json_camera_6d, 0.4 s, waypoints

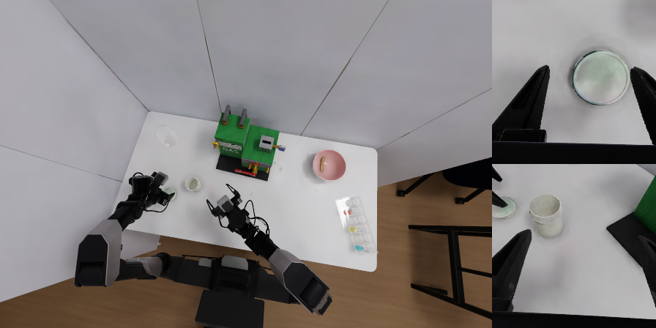R -107 119 791, -60 -59 53, 77 -62 17, 90. L -363 118 906, 10 -13 99, 89 45 -3, 75. Camera 952, 0 -27 -96
{"right": {"position": [-0.107, 0.119, 0.791], "rotation": [-0.228, -0.511, -0.829, 0.765, -0.620, 0.172], "gripper": 0.090}, "left": {"position": [-0.363, 0.118, 0.906], "rotation": [0.441, -0.882, -0.167, 0.891, 0.452, -0.033], "gripper": 0.075}}

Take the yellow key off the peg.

{"right": {"position": [-0.082, 0.104, 0.791], "rotation": [-0.259, -0.539, -0.801, 0.775, -0.611, 0.161], "gripper": 0.089}, "left": {"position": [-0.351, 0.064, 0.895], "rotation": [0.485, -0.826, -0.286, 0.874, 0.465, 0.139], "gripper": 0.070}}
